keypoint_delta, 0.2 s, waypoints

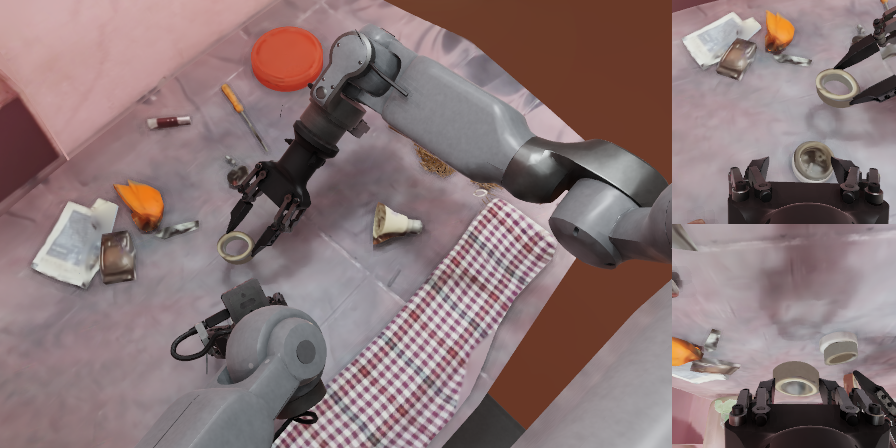R -134 888 419, -59 57 -58, 70 -1 -72, 49. L -135 907 313, -30 84 45, 85 2 53, 71. Camera 968, 0 89 45, 100 0 0

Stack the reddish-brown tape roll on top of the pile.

R506502464530503472470504534 L514505477474492512479488489
